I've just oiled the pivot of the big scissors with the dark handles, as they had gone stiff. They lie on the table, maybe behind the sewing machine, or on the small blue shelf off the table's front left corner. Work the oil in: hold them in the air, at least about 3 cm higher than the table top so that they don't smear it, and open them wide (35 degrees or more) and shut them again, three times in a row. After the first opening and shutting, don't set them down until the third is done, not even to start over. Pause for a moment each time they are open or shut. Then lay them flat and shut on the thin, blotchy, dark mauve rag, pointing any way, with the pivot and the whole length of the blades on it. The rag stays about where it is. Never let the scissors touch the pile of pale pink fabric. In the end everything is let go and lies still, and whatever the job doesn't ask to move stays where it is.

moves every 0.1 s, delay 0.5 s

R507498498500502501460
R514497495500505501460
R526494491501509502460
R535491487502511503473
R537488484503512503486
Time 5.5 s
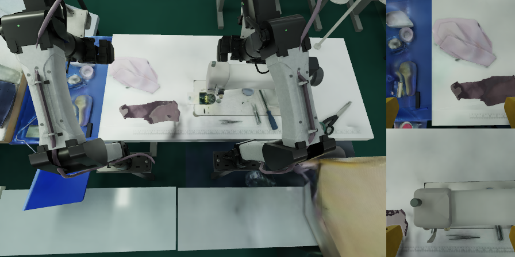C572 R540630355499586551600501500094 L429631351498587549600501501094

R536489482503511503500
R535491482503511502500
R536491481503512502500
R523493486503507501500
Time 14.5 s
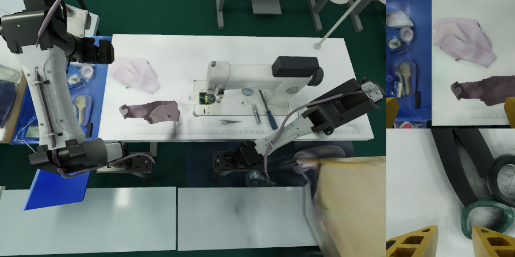C572 R649705331500600499514499401028 L429631351498587548600501501094

R493516490499501504500
R492516490498501504500
R491518489498501505500
R500500500500500500500
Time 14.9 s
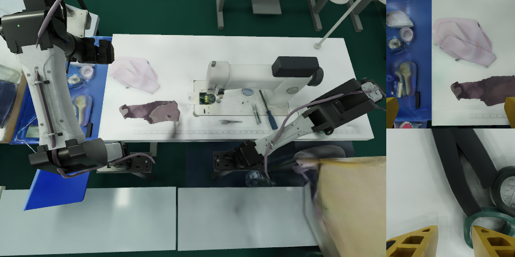C572 R650706332502600500514500401028 L429631351498587548600501501094

hold
hold
R501500498
R499501495
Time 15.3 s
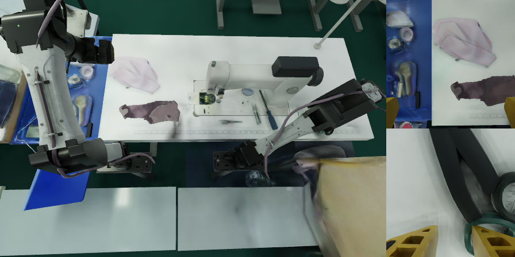C572 R651707332503600500514500401028 L429631351498587548600501501094

R498501493499501502500
R495502491499501503500
R493503490499501504500
R492503489498502504500
R491504487498502505500
R491507488498501505500
R492510490499501504500
R491512491499501504500
R490515491498501504500
R490517492498500505500
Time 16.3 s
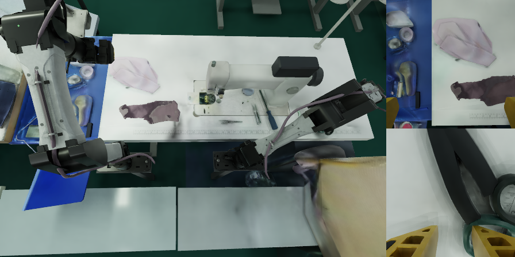C572 R652707332503600500513500401028 L429631351498587548600501501094

R489519491498501505500
R500500500500500500500
hold
hold
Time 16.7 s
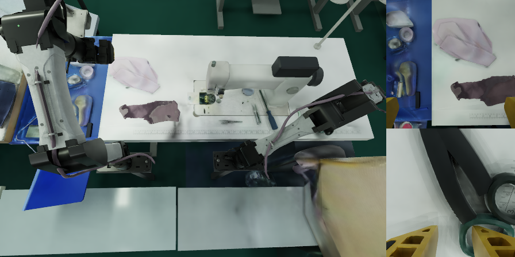C572 R652707331502600500512500401028 L429631351498587548600501501094

hold
R500498497
R498495497
R498495498
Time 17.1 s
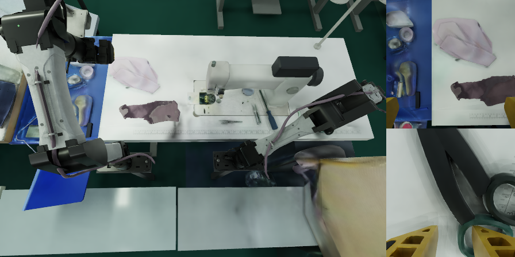C572 R652707331503600500512499401028 L429631351498587548600501501094

R495494497500500502500
R493494496
R493494496500500502500
R491494494500500503500
R490495493500500503500
R491495494
R491498494
R489501493500500503500
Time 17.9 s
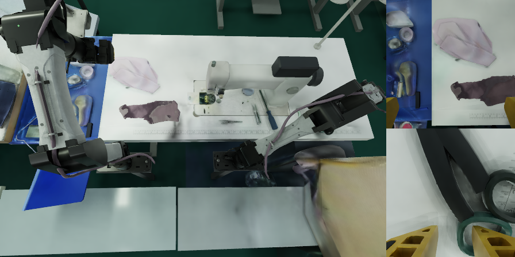C572 R652707330502600499512499401028 L429631351498587548600501501094

R489501493500500503500
R491503494
R491505495
R491506495
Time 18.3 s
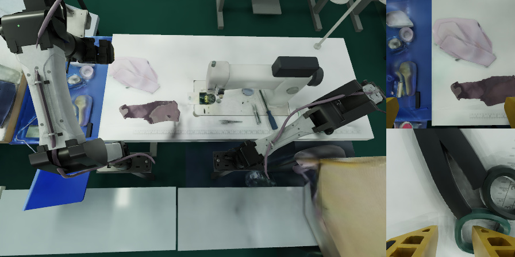C572 R651707330501600499512499401028 L429631351498587548600501501094

R491508495
R491510495
R491509495
R491511495500500503500
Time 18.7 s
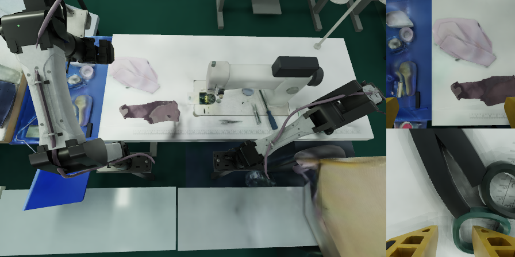C572 R650708329500600498512498401028 L429631351498587548600501501094

R490513495500500503500
R489514494500500504500
R489515494499500504500
R500500500500500500500
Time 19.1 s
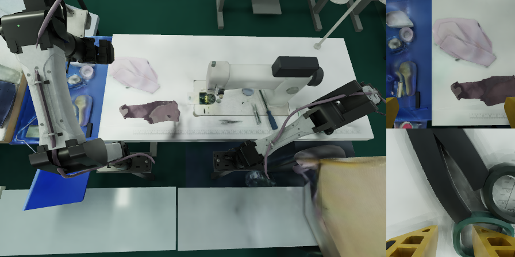C572 R650709329501600499512499401028 L429631351498587548600501501094

hold
R500499500
hold
R500500499500500500472
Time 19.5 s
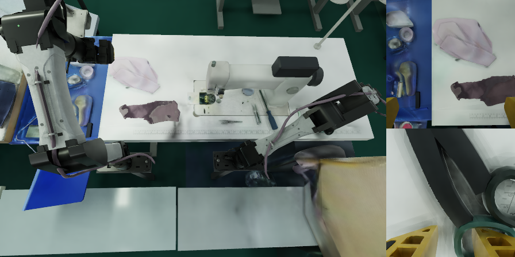C572 R651710330502600499512499401028 L429631351498587548600501501094

R500500499500500500472
R500500499500500500490
R500500500500500500491
R500500500500500500491
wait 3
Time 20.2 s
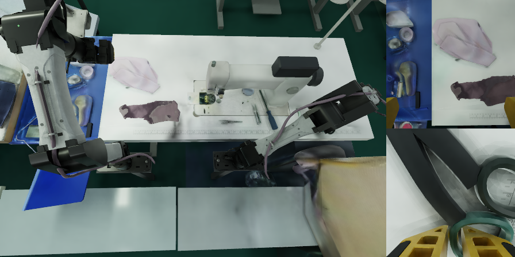C572 R651710329502600499512499401010 L429631351498587548600501501094

hold
R500492499501497500491 L500500500500500500460
R501485498502495499491 L500500500500500500460
R502470497504490498491 L500500500500500500477
R504456497507487496491 L500500500500500500495
R506446498509485494491
R507436501510483491491
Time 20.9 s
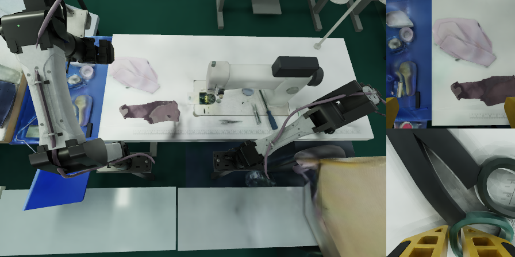C572 R651710329502600499512499401010 L429631351498587548600501501084

R506432503511482489491
R502432503511481489491
R501447503509485491491
R499448503509485491491
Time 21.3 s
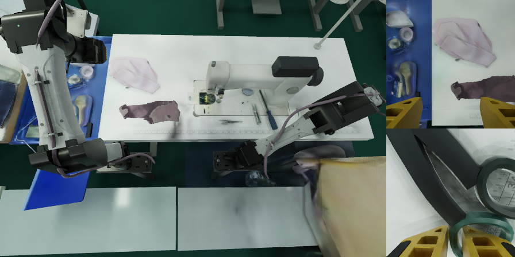C572 R649707327499600500518500402010 L429631351498587548600501501051

R495447503508485492491
R493440503509483491491
R497446504509486490491
R495445506510486489491
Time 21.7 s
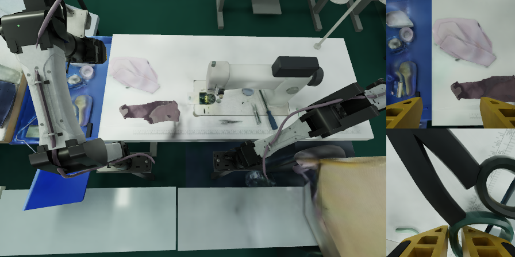C572 R651692326504600507533505406010 L429631351498587548600501501051

R489446506509485490491
R485442507510483490491
R489449507509486490491
R487448509510486489491
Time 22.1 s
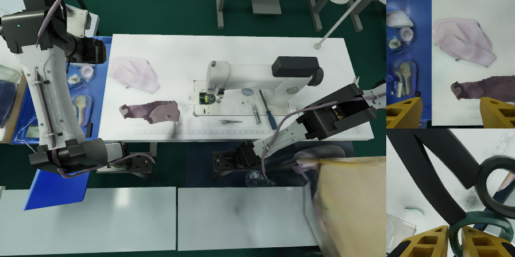C572 R649681326506599513545509411010 L429631351498587548600501501051

R482449510509485490491
R477445511510483490491
R482451510509486490491
R478451513510486489491
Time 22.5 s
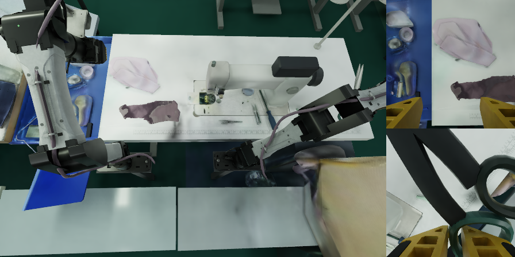C572 R646669327509598519556511418010 L429631351498587548600501501051

R473453516510484490491
R467450519510482490491
R473455517509485490491
R470456517510485490491
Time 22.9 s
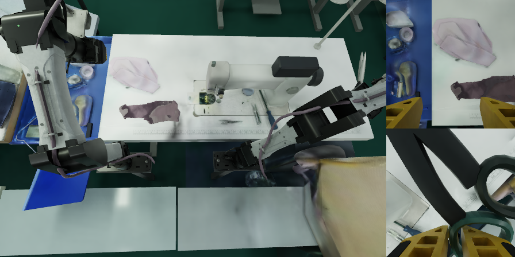C572 R643659327512596525565511425010 L429631351498587548600501501051

R466458517509484491491
R460456518510482491491
R468461516510485491491
R465463515510485491491
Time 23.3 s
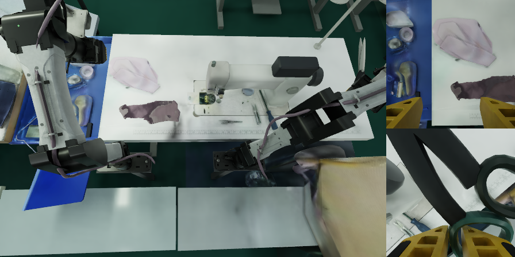C572 R637649330515594532575510434010 L429631351498587548600501501051

R460465516509484492491
R454464518509482492491
R462469514509485493491
R462471513509485493491
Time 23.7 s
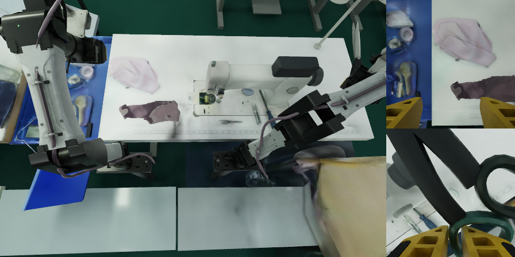C572 R629640334517591538583508445010 L429631351498587548600501501051

R458473514508484494491
R450472516508481494491
R459476511508485495491
R459478509508485495491
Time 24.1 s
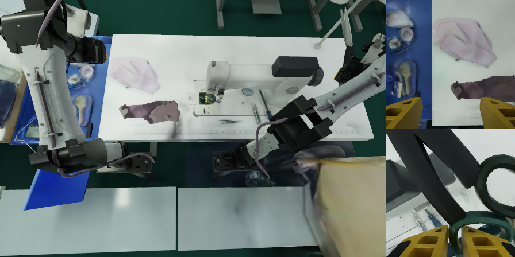C572 R620633339517588545590505456010 L429631351498587548600501501051

R455480510507484495491
R448481512507481495491
R458486507506486497491
R459490504505486498491
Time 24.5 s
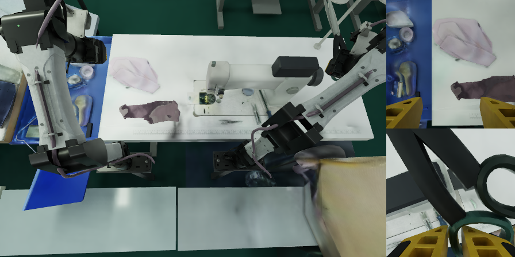C572 R610628343515585550595502470010 L429631351498587548600501501051

R455494504504485499491
R449494506504482498491
R460494503504486499491
R462494500504487498491
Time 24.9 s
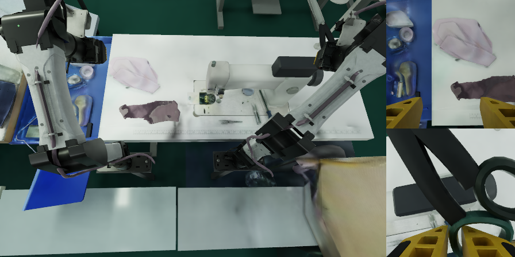C572 R599622347512582556599497484010 L429631351498587548600501501051

R458497500504486499491
R451497500504483498491
R464496498504488499491
R465497496504489499491
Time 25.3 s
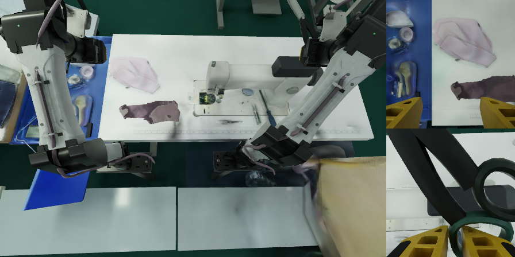C572 R586620350505580560600495499010 L429631351498587548600501501051

R461499495503488499491
R453500493503485500491
R453500490504484500491 L503501501500501499500
R454501488504484499491 L506503501499503498500
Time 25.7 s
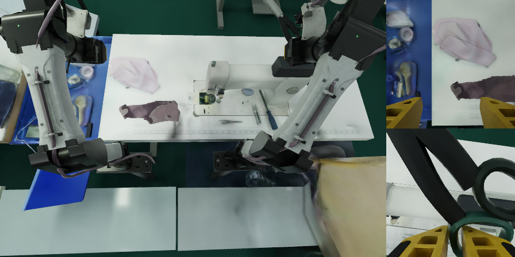C572 R574619351497578562598491515010 L429631351498587548600501501051

R456502488503485499491 L507504502499504498500
R458504486503485500491 L515508503498508495500
R459505484503485500491 L522512504498511493500
R463506483503486500491 L525514504497513492500
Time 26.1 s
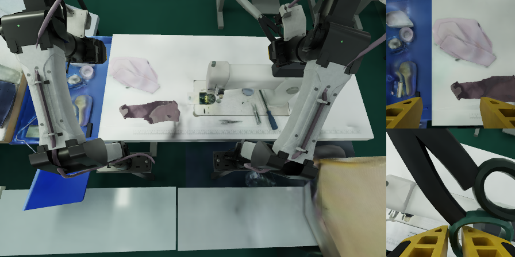C572 R561618351489577563594488531010 L429631351498587548600501501051

R463507481504485499491 L528515504497515491500
R463509479504485499491 L531514505497516490500
R468509480503486499491 L530513504498516490500
R470511479504486499491 L532513503498516489500
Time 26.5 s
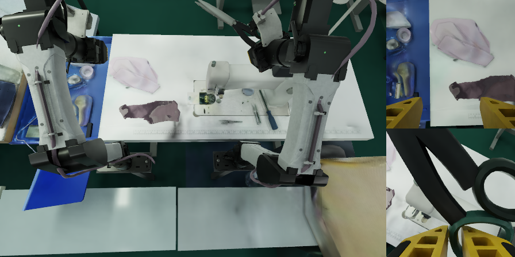C572 R546619348478575562586485549010 L431631351501588548600499499051

R469514479505485499491 L534513502498517488500
R474514480504487499491 L531511502498515489500
R476517480504487499491 L532511500498516489500
R476521480506486498491 L534511499498517488500
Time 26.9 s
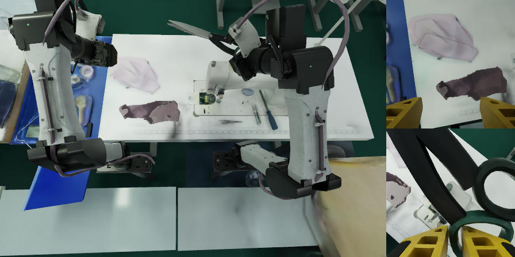C572 R533621343467573560574481564010 L438635352514589544599491486051

R480521481505488498491 L530509498499515489500
R483526484507488496491 L530508498499515488500
R483531488509487496491 L532508496499515487500
R486532489508488495491 L531507496499515488500
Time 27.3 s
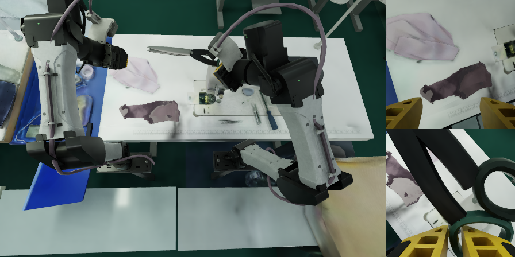C572 R522625337458571556560476576010 L446639352528588539595482473051

R488535493509488493491 L530507495498514487500
R488537497512488493491 L530506495498514487500
R489539498512488492491 L530505494498514487500
R489541502513489490491 L531504493499515486500
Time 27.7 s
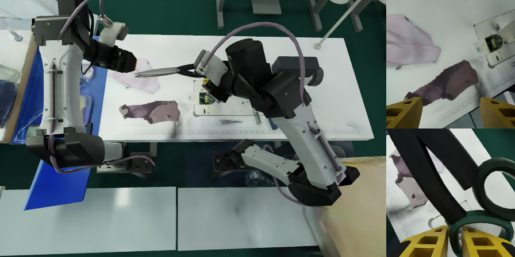C572 R513632333450568554548469582010 L454641351541585533588472461051

R488539507514489490491 L531503491499515485500
R490538508514490490491 L529503491499514485500
R491534509513491490491 L527502492499512486500
R492529509511492490491 L524501493500511487500
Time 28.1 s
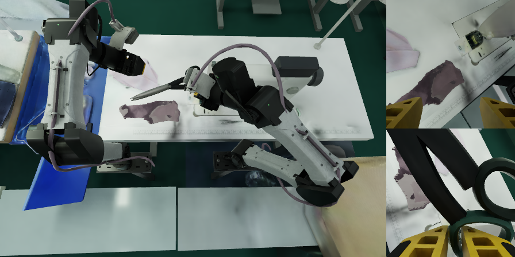C572 R508643332447565554535459584010 L462644350554581525579462452051

R493523508509493491491 L521500493499509489500
R494519506508493493491 L518500494499508490500
R495516505507494495491 L515500495499507491500
R497514503505495495491 L513500496499506492500
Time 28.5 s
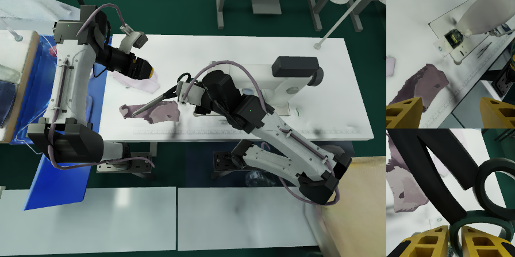C572 R503655335446561557523445580010 L469645347565574517568453444051

R498513502504496496491 L512500496500506493500
R498511502504497497491 L511500496500505494500
R498510503504497497491 L510500496499505494500
R499510503504498497491 L510500496499505494500
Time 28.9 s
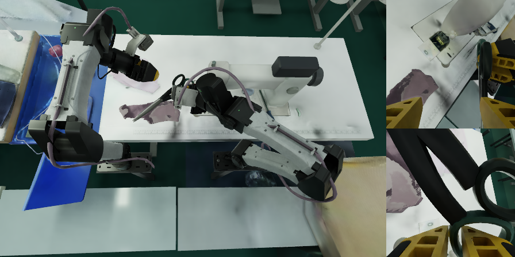C572 R499661339446559560514436576010 L474645345572569511560448439051

R499510502503498497491 L510501497499504494500
R501509500502499497491 L508501497499504495500
R502507499 L507501497499503496500
R502505498 L506500498499503496500
